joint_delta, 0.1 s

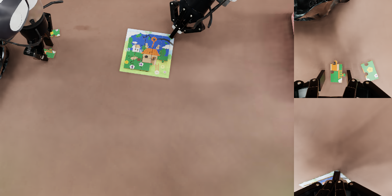R joints 12 47 19 -96 27 131 50, 501 -104 18, -35 44 -83, -69 -72 -10, 0. L joints -58 23 25 -133 -23 149 -93, 431 277 21, -6 1 -100, 98 -19 -6, 46. Camera -4 -24 866, 33 0 -94, 3 -100 1

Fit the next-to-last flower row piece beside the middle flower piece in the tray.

R500500500500500500500501 L502515498511500501500501
